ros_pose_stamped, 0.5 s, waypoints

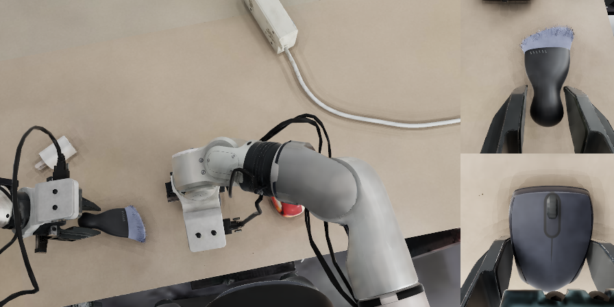R 268 57 17, 14 0 -99, -7 100 -1, 54. L 228 209 51, -6 -69 -72, -100 5 4, 29. Camera 73 33 934, 25 -3 -97, -11 -99 0
right_pose: {position: {x: 0.2681, y: 0.0572, z: 0.0168}, orientation: {x: -0.033, y: 0.997, z: -0.002, w: 0.071}}
right_gripper: {position: 0.0537}
left_pose: {position: {x: 0.2282, y: 0.2088, z: 0.0515}, orientation: {x: 0.645, y: -0.667, z: 0.243, w: 0.282}}
left_gripper: {position: 0.0285}

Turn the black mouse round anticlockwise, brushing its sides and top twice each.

right_pose: {position: {x: 0.2650, y: 0.0566, z: 0.0194}, orientation: {x: -0.322, y: 0.945, z: 0.018, w: 0.063}}
right_gripper: {position: 0.0407}
left_pose: {position: {x: 0.2283, y: 0.2086, z: 0.0515}, orientation: {x: 0.646, y: -0.667, z: 0.242, w: 0.281}}
left_gripper: {position: 0.0000}
